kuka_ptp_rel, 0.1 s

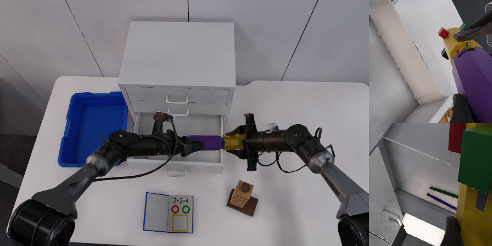R joints 12 93 -59 54 45 55, 344 -103 223, 27 68 -68, -91 -3 -40, 44. L joints -21 95 -57 -83 47 57, 317 8 274, 22 -86 -45, -46 -50 74, 44. Camera 1 7 1014, 46 4 -89, 2 -100 -4

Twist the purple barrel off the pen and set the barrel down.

R: PTP_REL {A1 -1.67, A2 0.56, A3 0.33, A4 0.61, A5 0.70, A6 -2.11}
R: GRIP(0.0)
L: PTP_REL {A1 2.15, A2 -1.68, A3 0.59, A4 1.63, A5 2.10, A6 -0.92}
L: GRIP(0.0)
